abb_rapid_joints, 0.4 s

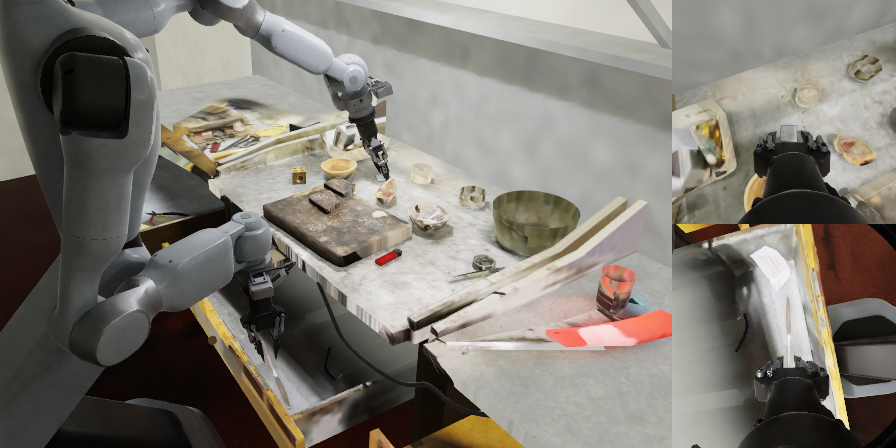R joints -74 88 4 100 85 36 81, 262 -91 -208, 6 -7 -100, -98 18 -7, 25. L joints 146 77 -63 -44 -137 39 0, 737 174 11, 33 -10 -94, -28 -96 0, 59. Camera -150 -1053 683, 45 75 -48, 86 -52 0
T_ROB_R: MoveAbsJ [-74.0,88.0,3.9,100.4,84.9,36.2,81.1], vmax, fine, tool0;
T_ROB_R: g_MoveTo 25.1;
T_ROB_L: MoveAbsJ [145.7,77.0,-63.5,-43.7,-136.9,39.4,0.2], vmax, fine, tool0;
T_ROB_L: g_MoveTo 58.7;

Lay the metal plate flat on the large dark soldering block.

T_ROB_R: MoveAbsJ [-73.7,87.3,3.4,100.0,85.5,36.6,80.8], vmax, fine, tool0;
T_ROB_R: g_MoveTo 20.8;
T_ROB_L: MoveAbsJ [145.9,77.0,-63.3,-43.7,-136.8,39.4,0.2], vmax, fine, tool0;
T_ROB_L: g_MoveTo 54.7;
